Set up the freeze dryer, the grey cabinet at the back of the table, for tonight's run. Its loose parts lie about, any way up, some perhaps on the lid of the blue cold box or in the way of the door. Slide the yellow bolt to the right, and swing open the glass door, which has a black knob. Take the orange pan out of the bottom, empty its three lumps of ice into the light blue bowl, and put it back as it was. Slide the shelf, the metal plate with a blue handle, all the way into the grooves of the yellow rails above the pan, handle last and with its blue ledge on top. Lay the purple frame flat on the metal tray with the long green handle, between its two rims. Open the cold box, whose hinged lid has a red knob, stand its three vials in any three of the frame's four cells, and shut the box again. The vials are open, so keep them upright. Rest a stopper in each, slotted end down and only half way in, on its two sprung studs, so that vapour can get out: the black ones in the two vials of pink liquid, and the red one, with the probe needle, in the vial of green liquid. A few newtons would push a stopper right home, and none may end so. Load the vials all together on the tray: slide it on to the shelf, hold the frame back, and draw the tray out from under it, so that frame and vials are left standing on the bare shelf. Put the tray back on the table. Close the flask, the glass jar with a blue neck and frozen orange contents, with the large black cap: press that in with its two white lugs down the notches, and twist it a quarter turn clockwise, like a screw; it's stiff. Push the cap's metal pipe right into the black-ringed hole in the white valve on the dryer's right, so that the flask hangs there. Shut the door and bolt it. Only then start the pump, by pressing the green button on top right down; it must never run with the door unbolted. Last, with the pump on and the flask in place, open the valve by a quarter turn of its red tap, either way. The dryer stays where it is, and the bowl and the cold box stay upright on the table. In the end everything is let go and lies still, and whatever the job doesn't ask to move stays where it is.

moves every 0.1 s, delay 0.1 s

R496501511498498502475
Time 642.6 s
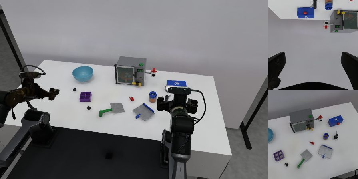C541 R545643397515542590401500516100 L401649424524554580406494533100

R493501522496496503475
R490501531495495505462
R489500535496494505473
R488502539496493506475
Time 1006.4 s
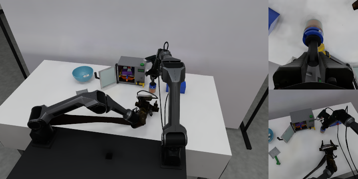C541 R532691497488594531410503457018 L527711469537525590409492540067

hold
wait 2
R500499503500501500490
R501498506500503501490
R501499506
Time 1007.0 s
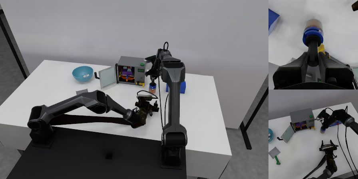C541 R532691497488594531409503458018 L527711469537525590409492540067

R501500505
R501501504
R501501503
R502500503
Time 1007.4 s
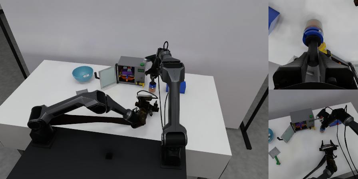C541 R532691499488594531409502459018 L527711469537525590409492540067

R502500504
R502500505
R502500506
R502500508
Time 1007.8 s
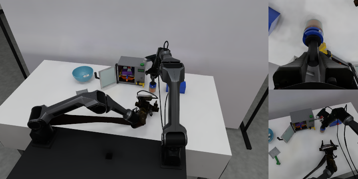C541 R532691499488595530409501459018 L527711469537525590409492540067

R502500509
R502500511
R503500512503500499490
R502501512504500499490
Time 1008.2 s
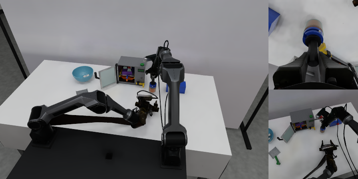C541 R533690499488595527409500458018 L527711469537525590409492540067

R502501512504501500490
R502501511505501500490
R502501511505501500490
R502501511505501500490
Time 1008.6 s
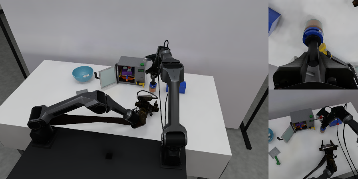C541 R533690499488596527409500458018 L527711469537525590409492540067

R502501511505501500490
R502501511505501500490
R501501510504501500490
hold
R498499493497499500490
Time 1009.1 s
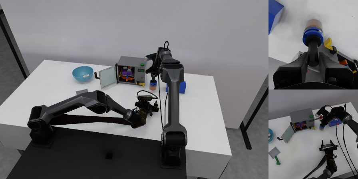C541 R534691504489593534408504460018 L527711469537525590409492540067

R498499492497499500490
R498499492497499500490
R498499493497499500490
R498500494
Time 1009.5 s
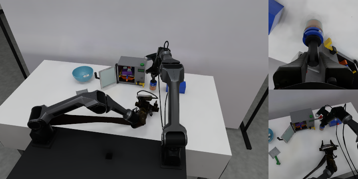C541 R534691503489594533409503460018 L527711469537525590409492540067

R499500497
hold
hold
hold
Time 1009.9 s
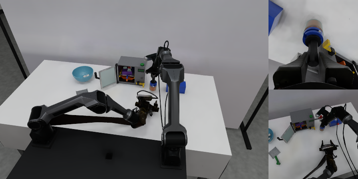C541 R533691503489594531409503459018 L527711469537525590409492540067

hold
R500500502
R501500505
R502500508
R502500511
R502500513
R502500513
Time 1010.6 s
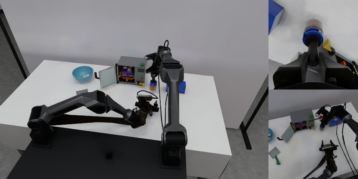C541 R534691504489595530409502459018 L527711469537525590409492540067

R501500510
R501501507
R501501505
R500501505
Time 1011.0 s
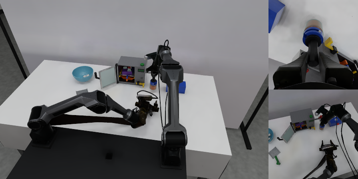C541 R534691506489595530409502459018 L527711469537525590409492540067

R500501505
R500501505
R500500504
R500500503
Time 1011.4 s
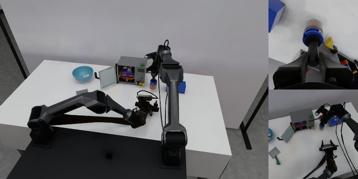C541 R534691506489595530409502459018 L527711469537525590409492540067

R500500503
R501501503
R500501503
R500500503
R500500502
R500500502
R500500502
R500500502
R500500502
R500500502
R500501501503500500490
R499502500504500500490
R499502500506500499490
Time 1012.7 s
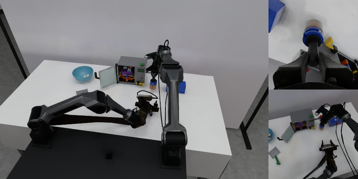C541 R534691506489594532409503459018 L527711469537525590409492540067

R499502499506500499490
R500501500504500499490
hold
R500500500501499500522
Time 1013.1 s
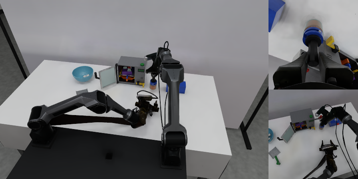C541 R534691506489593536408505460018 L527711469537525590409492540067

R500500500501499500522
R500500500501499499517
R499504492496499500500
R499505489495499500500
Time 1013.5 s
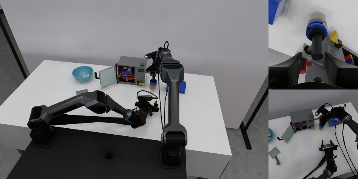C541 R534690509490590541408508460039 L527711469537525590409492540067

R499504490495499500500
R499503492496499500500
R500500495
R500499498
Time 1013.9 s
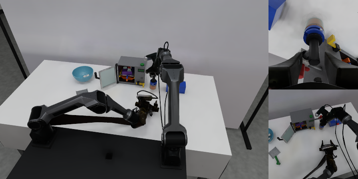C541 R534692506489592537409506460039 L527711469537525590409492540067

hold
hold
hold
hold
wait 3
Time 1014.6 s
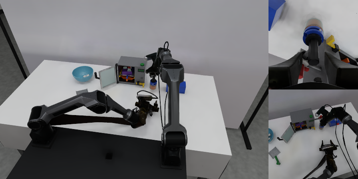C541 R534691506489592537409506459039 L527711469537525590409492540067

R502492498499500500500 L486496501500504505500
R503485495498500500500 L473492502500508510500
R504480494497500500500 L464488504500511512491
R504478495498501501500 L461486507499512510491
R506480496498501501500 L462486508498511509495
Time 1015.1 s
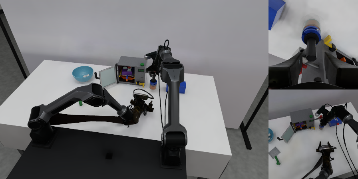C541 R533687504488593534410504457039 L517707469542530586415479549059

R507483497498502501500 L462487506496510507493
R507485497498502500500 L462487505495510505494
R506486497 L460487505495510504500
R505490498499502500500 L472492504496506502500
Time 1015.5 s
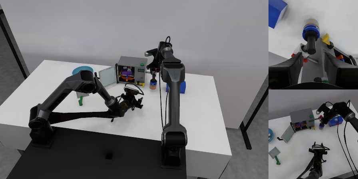C541 R534682503488594532410503457039 L504702471549536579423475559053

R505493500 L472492504495505502493
R505496502 L468491504494505501493
R504498502 L462489503493506501500
R504499502 L471493504495504501500
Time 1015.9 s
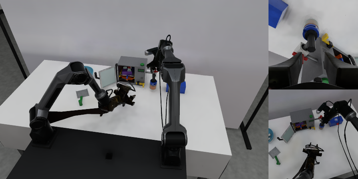C541 R534680502488594531410502458039 L494698472553541574428477565047

R504500502 L470493504495503500493
R504499502 L467492504494503500493
R502500501 L461490502493504499500
L470493504494502499500
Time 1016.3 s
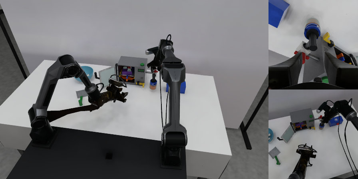C541 R535680503488594532409503459039 L483694473556545569431480569040

R500502500 L470493503494501499494
L467492503494500499494
L460490502494501499500
L470494503495500499500
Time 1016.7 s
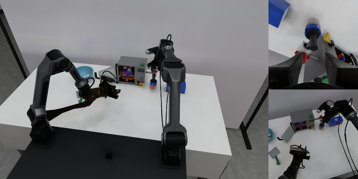C541 R535680503488594532409503459039 L473690474558547566431485571035

L469494504495499498500
L466493505496498498500
L459491506495498498500
L470494504496498499500
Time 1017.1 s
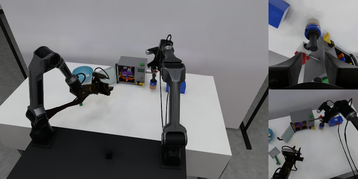C541 R535680503488594532409503459039 L462686476559548565430489571035

L471496509496498499500
L469497515497497499500
L462497520497495499500
L472499514497496499500
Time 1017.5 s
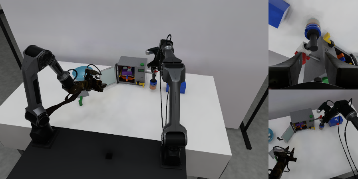C541 R535680503488594532409503459039 L452683480558548566428492569035

L476501518497496500500
L476503525497496500500
L474502534498495500500
L480502527499496499500
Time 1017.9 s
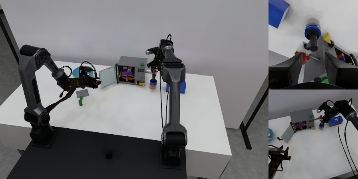C541 R535680503488594532409503459039 L444683487555549568425493566035

L483505524498497500500
L485507523498497500500
L486506524
L486506522
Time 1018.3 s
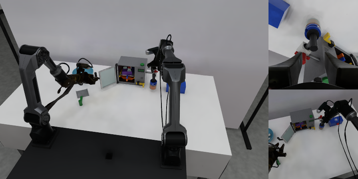C541 R535680503488594532409503459039 L440683494554548569424493564035

L488506517499498501500
L490506514
L491506513
L491506512
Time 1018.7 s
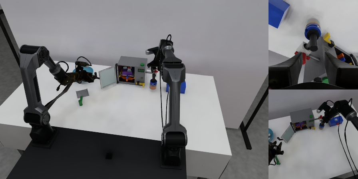C541 R535680503488594532409503459039 L437683499553548570423492564035

L492506511499497500500
L492505511
L492505511
L492504510
